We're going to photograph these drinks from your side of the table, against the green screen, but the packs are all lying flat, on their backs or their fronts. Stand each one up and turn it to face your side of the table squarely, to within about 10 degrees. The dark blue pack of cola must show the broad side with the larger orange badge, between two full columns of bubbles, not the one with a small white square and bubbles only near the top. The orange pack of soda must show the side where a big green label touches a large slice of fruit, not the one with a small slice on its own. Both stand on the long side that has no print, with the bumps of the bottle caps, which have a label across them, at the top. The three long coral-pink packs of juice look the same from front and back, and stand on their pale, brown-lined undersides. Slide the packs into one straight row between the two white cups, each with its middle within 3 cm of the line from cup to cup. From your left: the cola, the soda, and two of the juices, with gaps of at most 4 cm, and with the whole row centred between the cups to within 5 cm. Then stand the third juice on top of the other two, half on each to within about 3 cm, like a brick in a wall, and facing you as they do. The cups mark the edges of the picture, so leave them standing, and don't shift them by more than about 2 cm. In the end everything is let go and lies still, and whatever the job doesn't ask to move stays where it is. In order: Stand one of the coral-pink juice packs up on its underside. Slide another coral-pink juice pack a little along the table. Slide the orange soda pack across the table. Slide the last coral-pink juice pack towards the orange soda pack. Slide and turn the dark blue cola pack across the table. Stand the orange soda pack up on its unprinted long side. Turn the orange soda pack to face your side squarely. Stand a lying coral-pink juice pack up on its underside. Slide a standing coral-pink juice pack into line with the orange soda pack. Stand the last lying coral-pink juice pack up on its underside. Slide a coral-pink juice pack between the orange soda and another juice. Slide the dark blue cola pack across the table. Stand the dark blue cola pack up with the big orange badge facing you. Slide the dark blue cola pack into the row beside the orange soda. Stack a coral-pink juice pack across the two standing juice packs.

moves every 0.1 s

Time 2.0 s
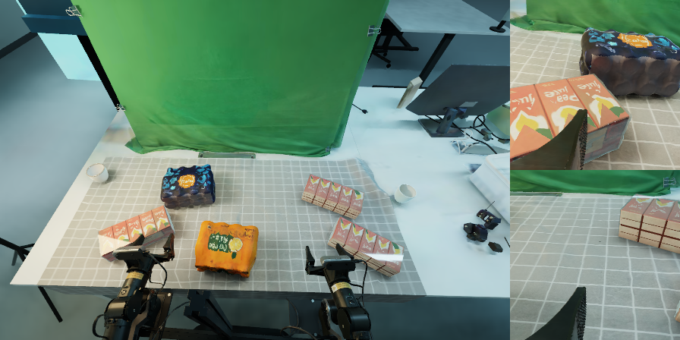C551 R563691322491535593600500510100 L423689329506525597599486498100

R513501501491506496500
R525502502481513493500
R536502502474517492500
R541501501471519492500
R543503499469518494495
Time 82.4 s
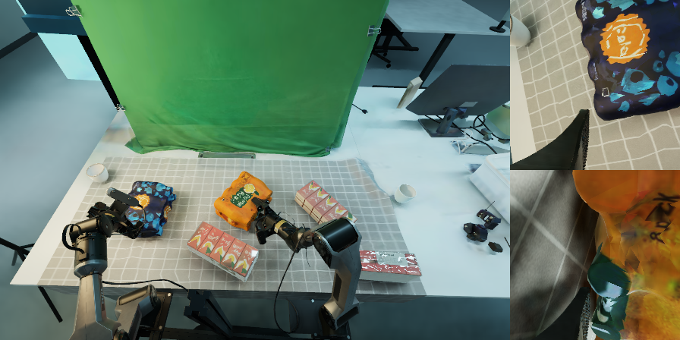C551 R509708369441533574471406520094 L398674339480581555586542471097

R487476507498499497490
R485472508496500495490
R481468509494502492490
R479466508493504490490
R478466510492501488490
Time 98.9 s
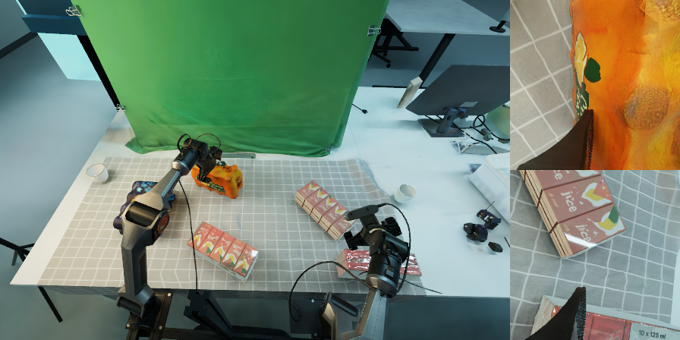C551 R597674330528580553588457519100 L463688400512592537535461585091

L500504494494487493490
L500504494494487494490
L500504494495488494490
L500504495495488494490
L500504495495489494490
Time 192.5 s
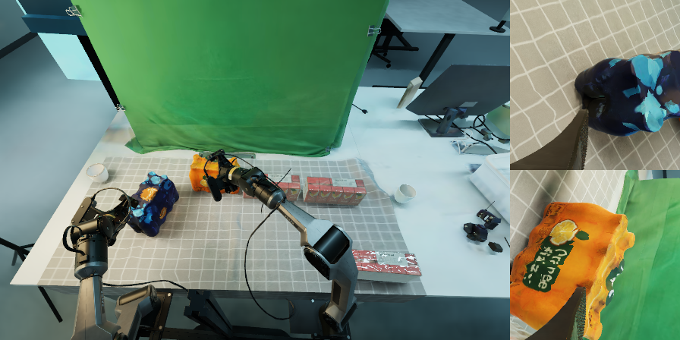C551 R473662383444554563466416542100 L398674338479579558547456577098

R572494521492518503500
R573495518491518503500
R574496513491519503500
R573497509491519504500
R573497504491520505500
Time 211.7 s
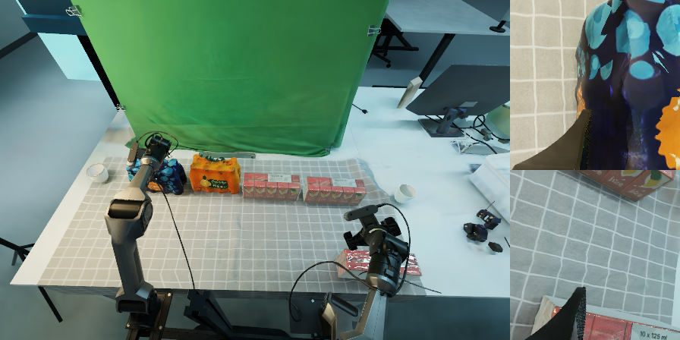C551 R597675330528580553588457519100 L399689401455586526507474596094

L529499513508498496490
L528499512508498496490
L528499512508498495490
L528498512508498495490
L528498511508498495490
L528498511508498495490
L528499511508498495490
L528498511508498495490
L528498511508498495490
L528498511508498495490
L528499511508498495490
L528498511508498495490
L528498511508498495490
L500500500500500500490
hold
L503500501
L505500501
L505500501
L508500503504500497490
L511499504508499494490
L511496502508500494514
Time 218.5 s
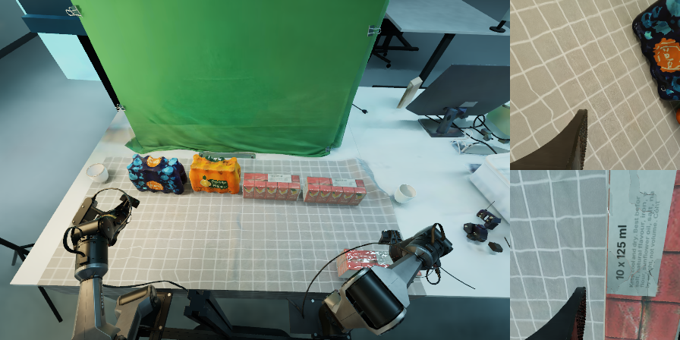C551 R613692312499599511495511401100 L399674338479578559547455576099

R501530502
R502531503
R501528504
R501526504
R500519503
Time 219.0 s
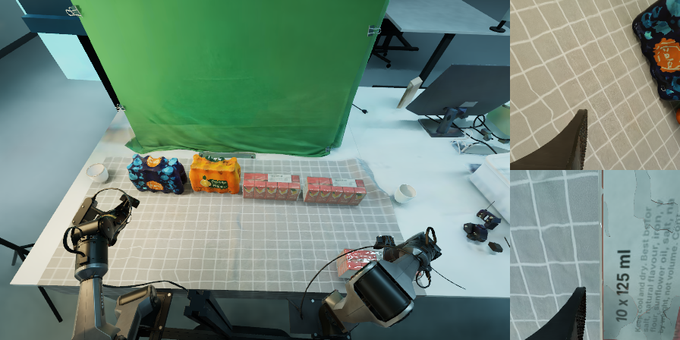C551 R614703312498599510493510401100 L399674338479578559547455576099

R500516503
R499515503
R499514503
R499511502
R499509502
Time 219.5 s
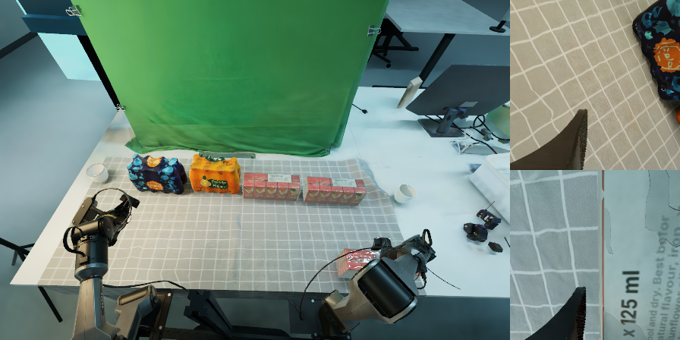C551 R614708312498599510493510401100 L399674338479578559547455576099

R499510502
R499511502
R498512502
R498509502
R498505502
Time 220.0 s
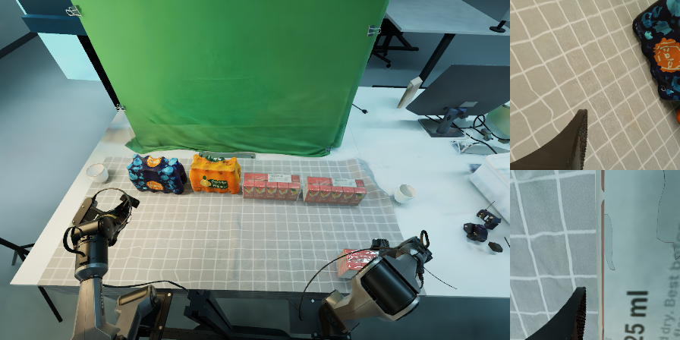C551 R614711312498599510493510401100 L399674338479578559547455576099

R499503501
R499503501500498500460
R498503501500498500460
R498502502501498500460
R499502501501498500460
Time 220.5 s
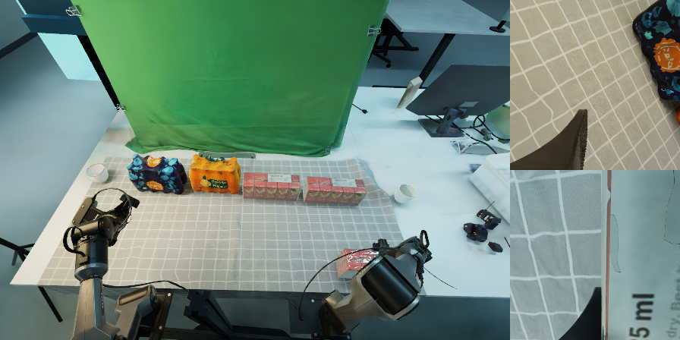C551 R614711313498599510493510401074 L399674338479578559547455576099

R499502501500498500460
R499501501500498500460
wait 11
R499490500
R499478499498499500490
R492474508
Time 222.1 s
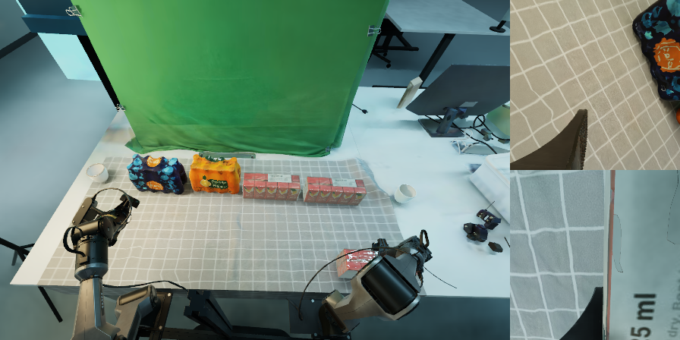C551 R613711313497600509497509400073 L399674338479578559547455576099

R488471517
R485472528500503498490
R485472536502506496490
R490473535503507494490
R492468535504507494490
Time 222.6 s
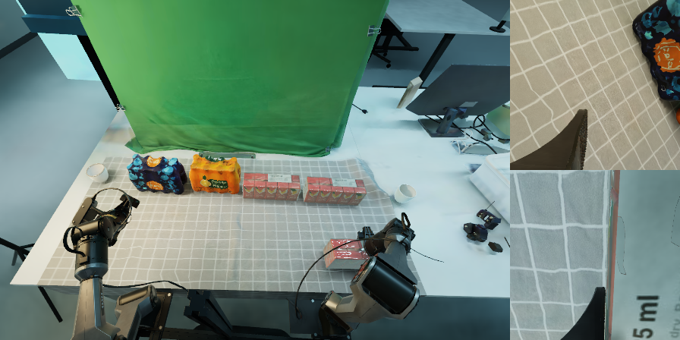C551 R603709322493600504501505400073 L399674338479578559547455576099

R492463535504507494490
R494462532504506494490
R491453534506507492490
R488446536507507492490
R487438536511508492490
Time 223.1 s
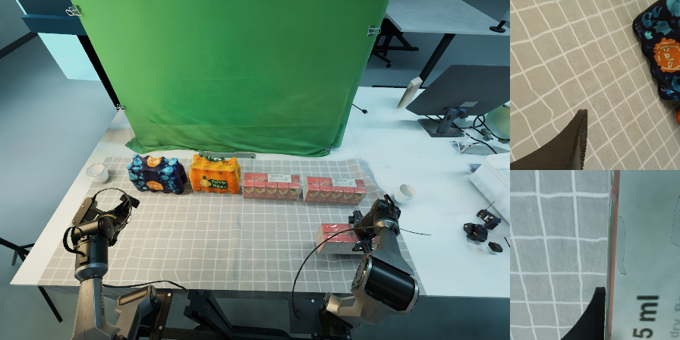C551 R595700334496600504501504400073 L399674338479578559547455576099

R486432536515507492490
R484430535518507493490
R484428535520507493490
R482429537522507495490
R480429540523507496490
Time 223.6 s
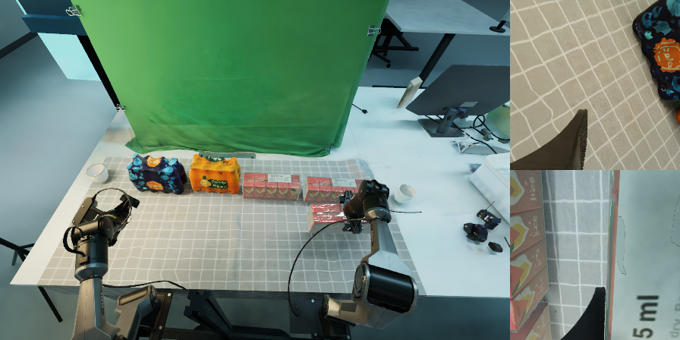C551 R584686347500599515501515401073 L399674338479578559547455576099

R480438541521507498490
R481446542518506500490
R486456538515506500490
R486462538513506501490
R484463540513506501490
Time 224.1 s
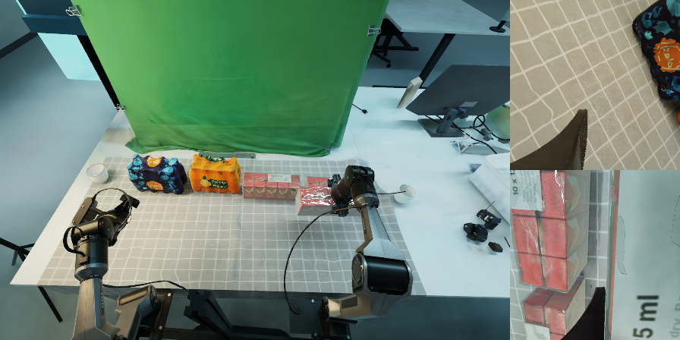C551 R575680359499598521501521402073 L399674338479578559547455576099

R486462539514506501490
R484460541515506502490
R483458543516505502490
R489457535516506502490
R489456534517506502490
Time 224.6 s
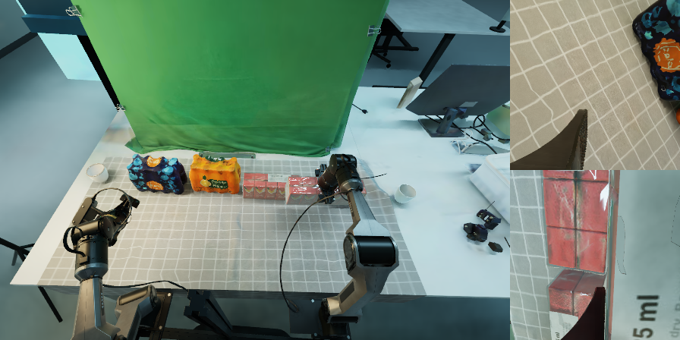C551 R566683373496598521502521402073 L399674338479578559547455576099

R488455534517506502490
R487454536517506502490
R487453536518506501490
R489454532518507500490
R492454529517507500490
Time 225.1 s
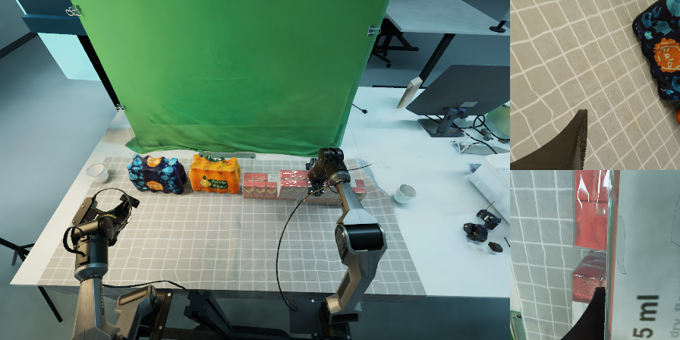C551 R559685382496597522502523403073 L399674338479578559547455576099

R495454528517507500490
R496453529518507500490
R501452523517507500490
R504453518516507500490
R506454514516507501490
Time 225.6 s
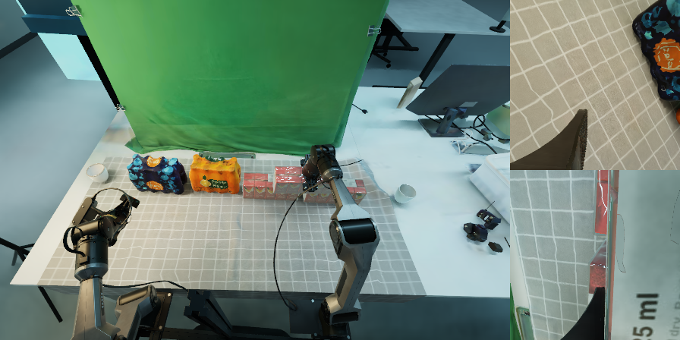C551 R555685386497597525502525403073 L399674338479578559547455576099

R507454513516507501490
R507461514514507500490
R507467515512507500490
R507475514510506500490
R507480514508505499490
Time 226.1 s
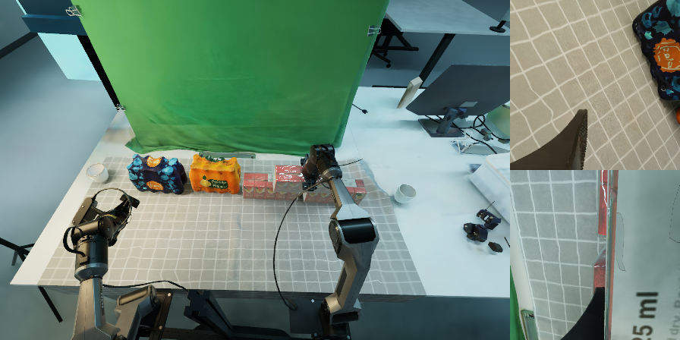C551 R555685387498597525500525403073 L399674338479578559547455576099

R507485514507505499490
R506489514505505499490
R506493514505505499490
R507497515504505499490
R507498519505505499521
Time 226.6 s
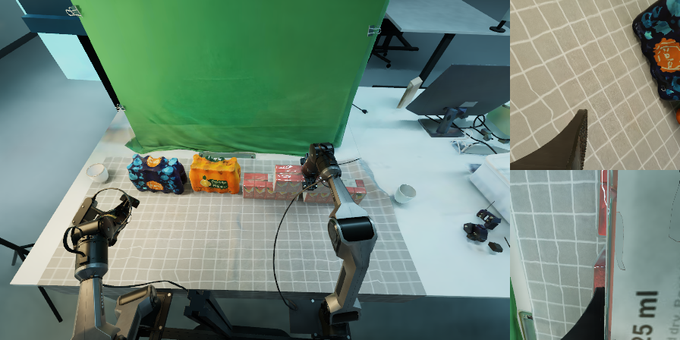C551 R555685387499597524500524403073 L399674338479578559547455576099

R507498522505505499521
R507498522506505499518
R508503512501504499509
R508503510500504499506
R508503511501504500500
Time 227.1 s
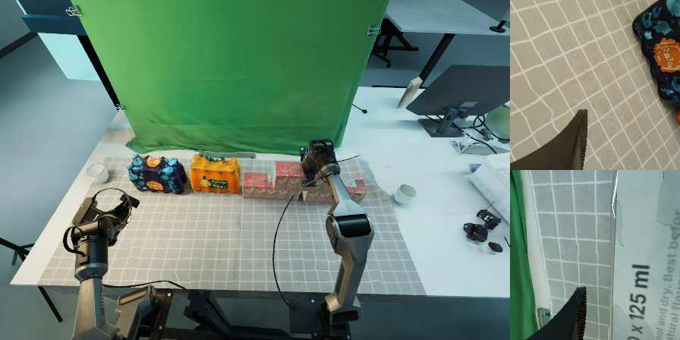C551 R555683393499595530500530405099 L399674338479578559547455576099

R508502512501505500500
R509502511502505500500
R509503510501504500500
R509503508501504500500
R509503507501504500500
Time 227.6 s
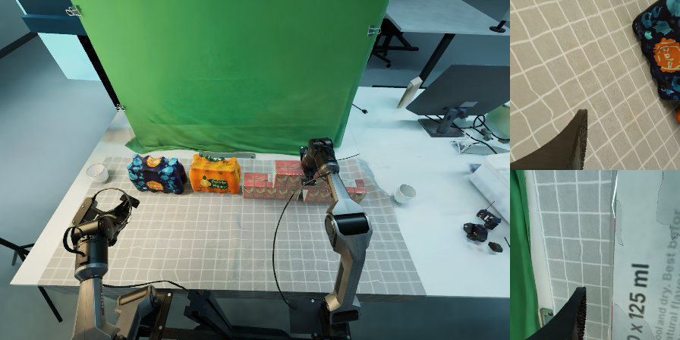C551 R555683395499595530500530405099 L399674338479578559547455576099

R509503506501504500500
R509503506501504500500
R508503506501504500500
R507503505501504500500
R506503503
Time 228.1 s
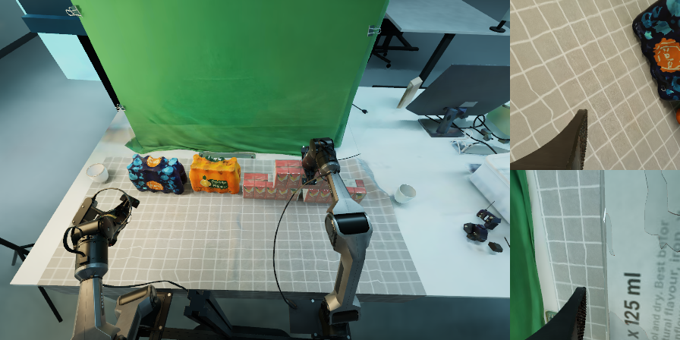C551 R556683396499595531497531405099 L399674338479578559547455576099

R504502502
R502502500
R501502499
R501502499
R501502499
R501502499
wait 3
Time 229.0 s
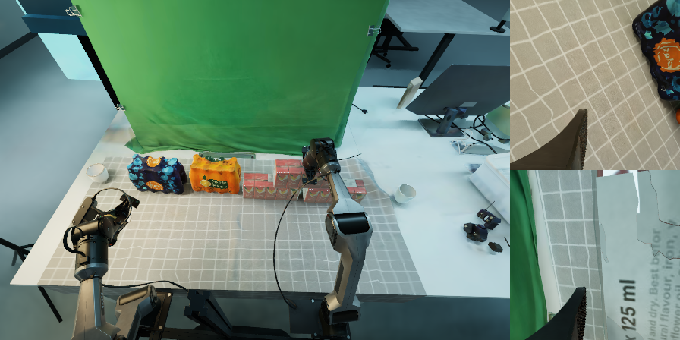C551 R557683397500595532495532405100 L399674338479578559547455576099

hold
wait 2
R499485497503499500500
R499471494507499501500
R499456493510499501500
R499443491513498501500
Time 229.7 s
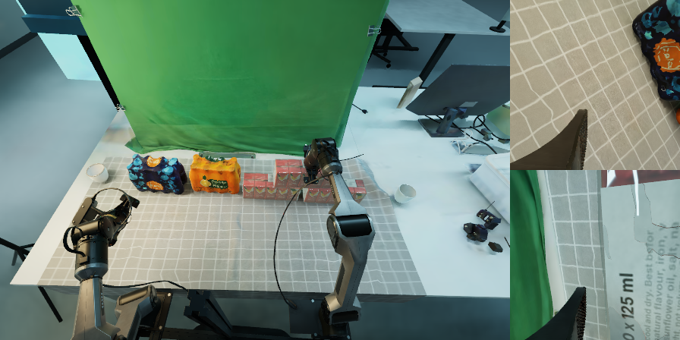C551 R558678397501593537495537407100 L399674338479578559547455576099

R502438488514498501500
R505438485513497501500
R521454473509495498500
R535469461505494494500
R541483451502493492500
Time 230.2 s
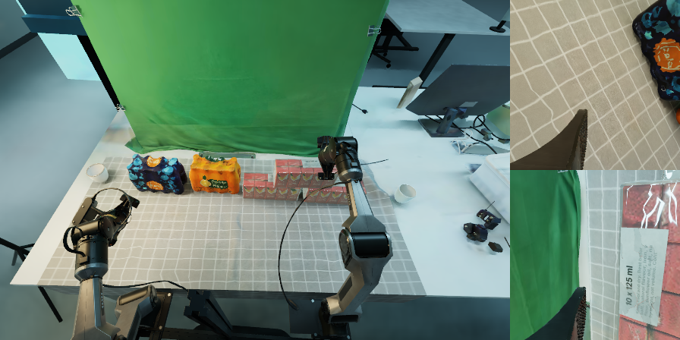C551 R568661390504586551502551414100 L399674338479578559547455576099

R541489447501493492500
R536494444500492492500
R532496442500492492500
R527501439500492491500
R524504438500492491500
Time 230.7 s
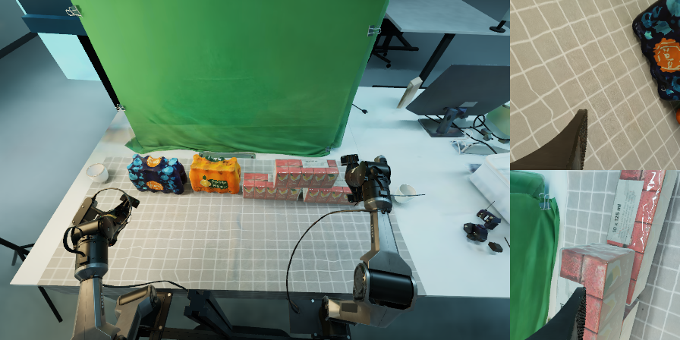C551 R587661368513584552516550415100 L399674338479578559547455576099

R519509438500493491500
R516513438500493491500
R511518438500493491500
R508522439499493490500
R503526440499493490500
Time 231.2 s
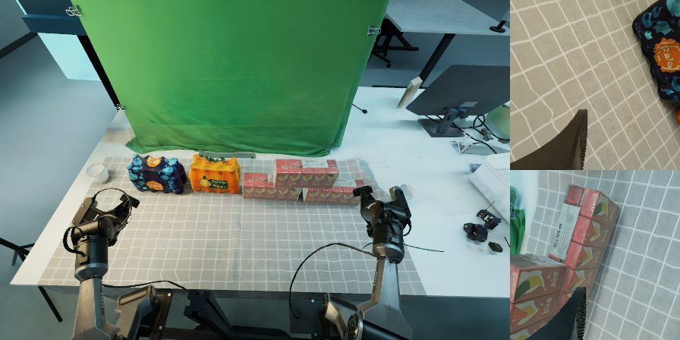C551 R596668345523582552529545416100 L399674338479578559547455576099

R501530442498494490500
R496520462499495495500
R493508482500496499500
R491499495501497502500
R490498498502498502500
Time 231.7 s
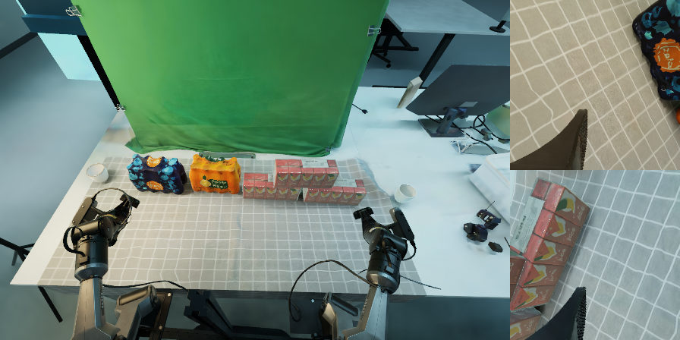C551 R598675331529581552538540417100 L399674338479578559547455576099

R490498498501499503500
R490498498501499503500
R491499499501499503500
R493500499
R496500499
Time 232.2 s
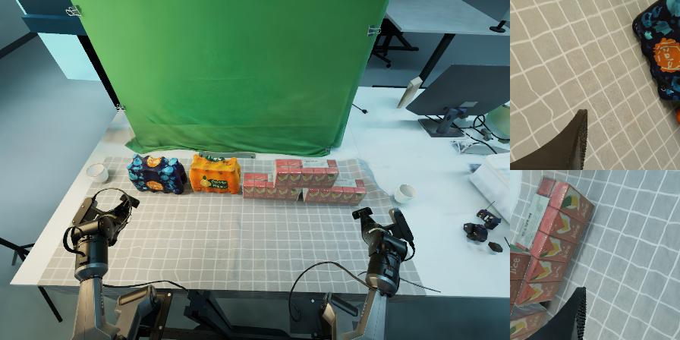C551 R597674330528580553538542418100 L399674338479578559547455576099

R498501499
hold
hold
hold
hold
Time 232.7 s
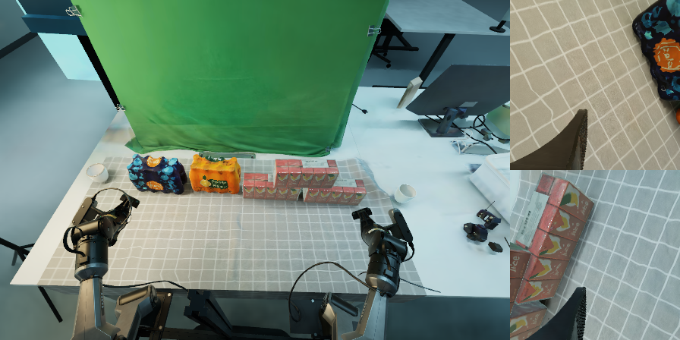C551 R596675330527580553538542417100 L399674338479578559547455576099

hold
hold
hold
hold
hold
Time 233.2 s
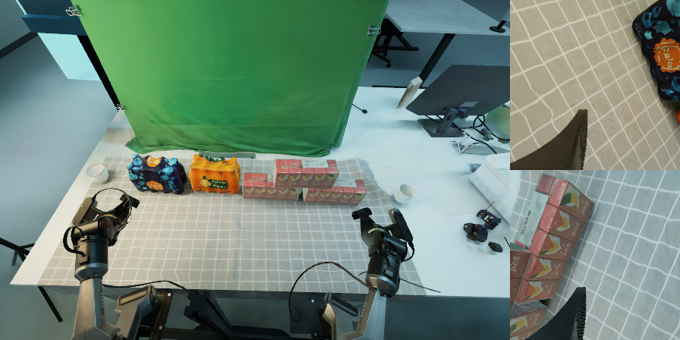C551 R596675330527580553538542417100 L399674338479578559547455576099

hold
hold
hold
hold
hold
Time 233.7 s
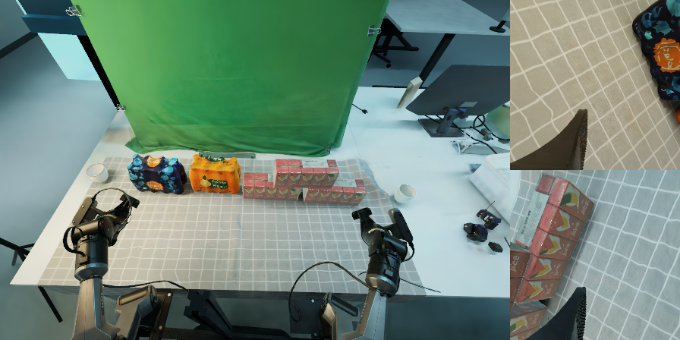C551 R596675330527580553538542418100 L399674338479578559547455576099

done
